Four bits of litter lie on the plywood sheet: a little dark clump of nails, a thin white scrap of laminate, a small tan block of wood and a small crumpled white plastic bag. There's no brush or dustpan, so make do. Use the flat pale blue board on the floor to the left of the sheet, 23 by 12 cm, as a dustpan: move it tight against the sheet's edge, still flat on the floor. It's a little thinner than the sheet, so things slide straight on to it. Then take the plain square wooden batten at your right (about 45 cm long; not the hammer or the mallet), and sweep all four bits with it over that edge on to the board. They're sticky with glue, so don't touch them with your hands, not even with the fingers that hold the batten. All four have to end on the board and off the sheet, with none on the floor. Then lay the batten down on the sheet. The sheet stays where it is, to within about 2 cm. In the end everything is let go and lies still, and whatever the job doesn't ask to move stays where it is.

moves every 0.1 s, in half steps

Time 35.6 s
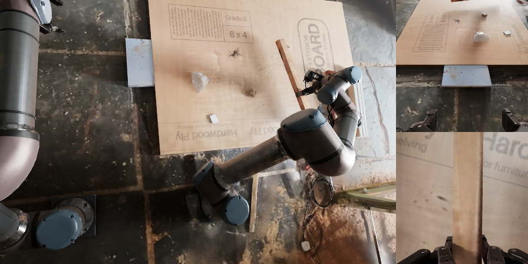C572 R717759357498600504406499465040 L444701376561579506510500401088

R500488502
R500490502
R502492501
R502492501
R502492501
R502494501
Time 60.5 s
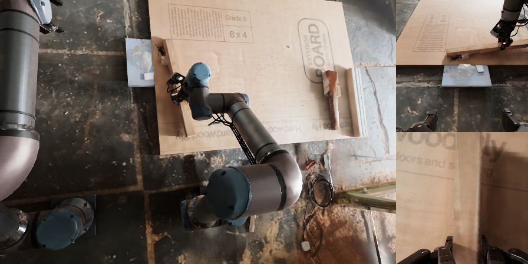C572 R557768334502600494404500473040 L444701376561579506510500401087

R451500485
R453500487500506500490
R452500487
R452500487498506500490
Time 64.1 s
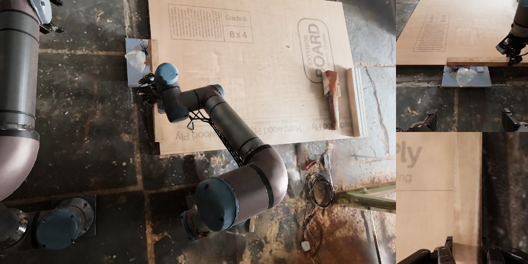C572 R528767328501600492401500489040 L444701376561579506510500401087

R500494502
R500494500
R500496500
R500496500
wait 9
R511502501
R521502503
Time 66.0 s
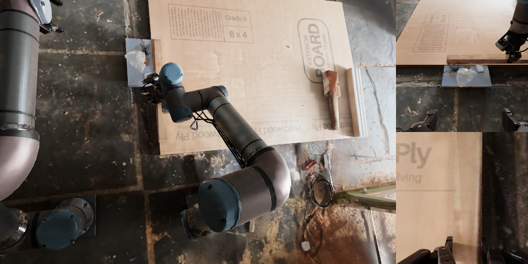C572 R532766329501600492401500489040 L444701376561579506510500401087

R534500504
R532500504
R530500505
R528500505
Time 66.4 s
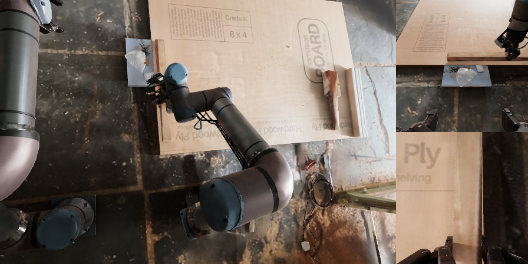C572 R536766329501600492401500489040 L444701376561579506510500401087

R528500505
R526502504
R526502504
R523502503
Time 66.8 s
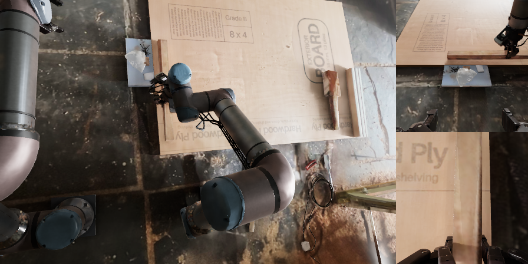C572 R540766329501600492401500489040 L444701376561579506510500401087

R521504503
R519504503
R517504504
R516504504
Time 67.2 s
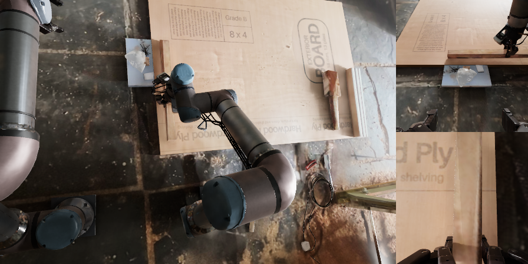C572 R542766330501600492401500489040 L444701376561579506510500401087

R513504503
R513504503
R511504501
R509504502
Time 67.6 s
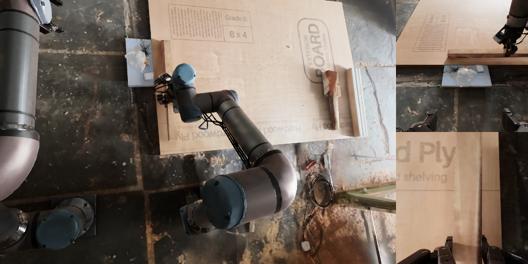C572 R543767330501600492401500489040 L444701376561579506510500401087

R509504502
R509504502
R509504502
R509504502
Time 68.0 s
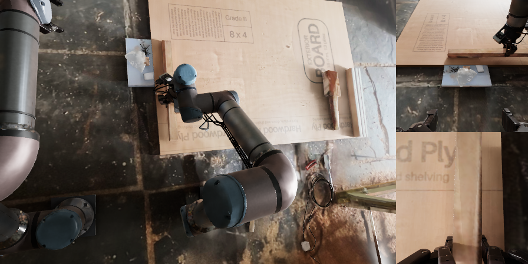C572 R544767330501600492401500489040 L444701376561579506510500401087

R509504502
R509504502
R509506502
R509506502
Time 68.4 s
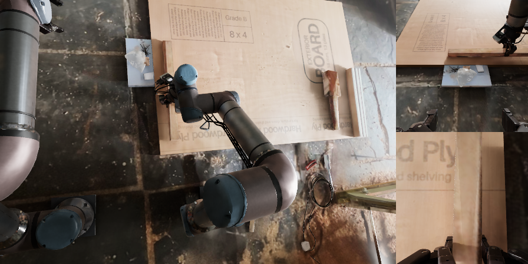C572 R545768330501600492401500489040 L444701376561579506510500401087

R507506502
R507506502
R505504503
R504504501
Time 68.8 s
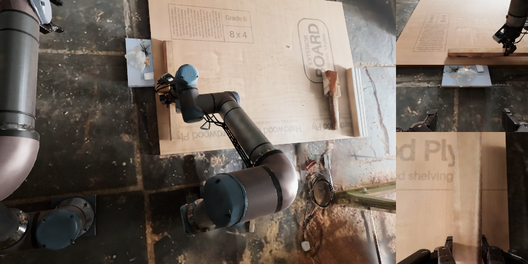C572 R546768330501600492401500489040 L444701376561579506510500401087

R502504501
R502504500
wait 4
R500502502500500500530
R500502500500500500530
R500500500500500500530
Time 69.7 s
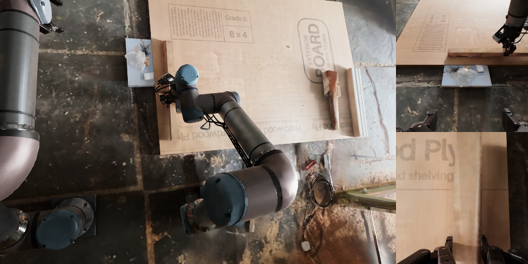C572 R546768330501600492401500489040 L444701376561579506510500401087

R500498500500500500530
R500488500500500500529
R500478500500500500514
R500468500
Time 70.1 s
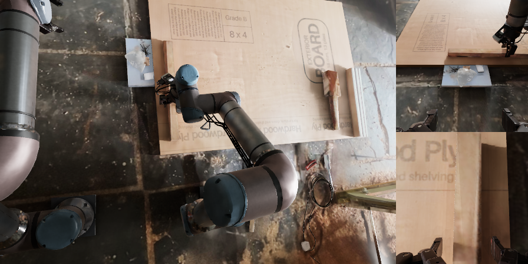C572 R546768330501600492401500489070 L444701376561579506510500401087

R500456502
R500452502
R500450502
R500448502
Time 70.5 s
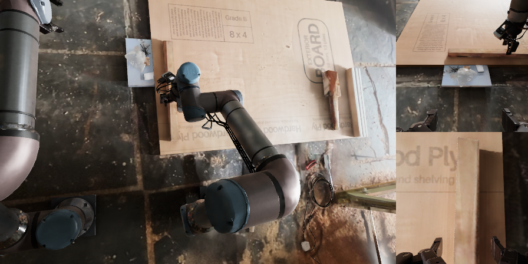C572 R546763330501600492401500489070 L444701376561579506510500401087

R499448502
R499448502
R499448502
R499448502
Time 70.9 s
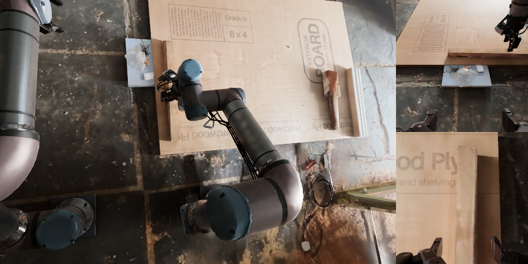C572 R546757330501600492401500489070 L444701376561579506510500401087

R500448500
R500448500
R500448500
R500460502
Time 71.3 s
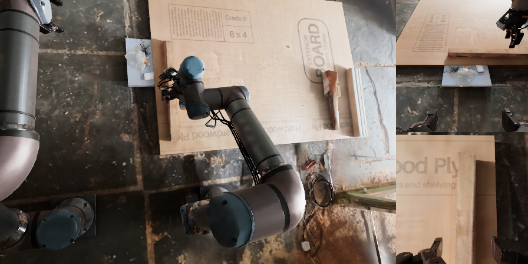C572 R546751330501600492401500489070 L444701376561579506510500401087

R499472502
R499482502
R499488502
R498492500
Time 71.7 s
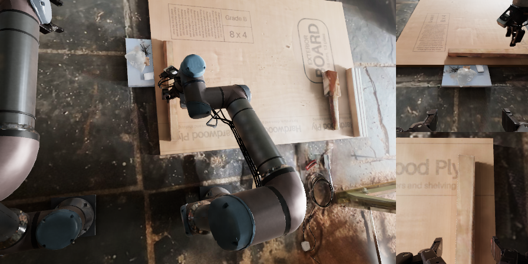C572 R546749330501600492401500489070 L444701376561579506510500401087

R500494500
R500496500
hold
hold
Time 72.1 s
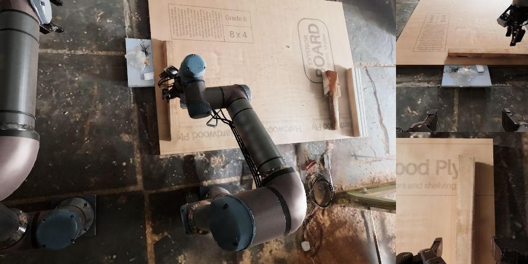C572 R546749330501600492401500489070 L444701376561579506510500401087

hold
hold
hold
hold
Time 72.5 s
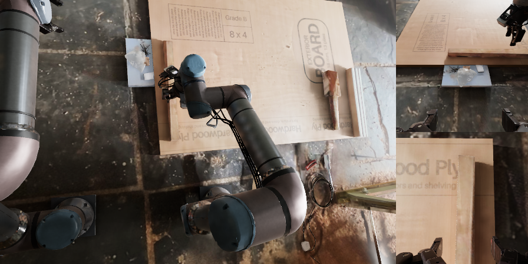C572 R546748330501600492401500489070 L444701376561579506510500401087

hold
hold
hold
hold
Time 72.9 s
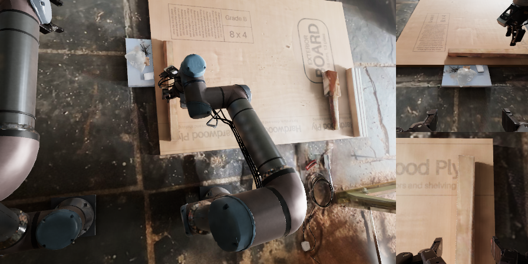C572 R546748330501600492401500489070 L444701376561579506510500401087

hold
hold
hold
hold
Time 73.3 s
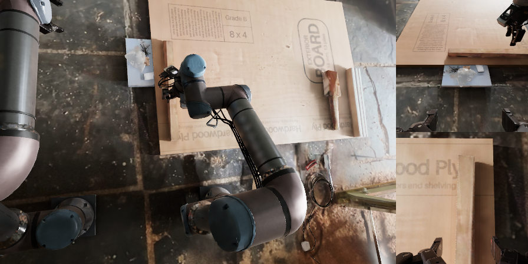C572 R546748330501600492401500489070 L444701376561579506510500401087

done
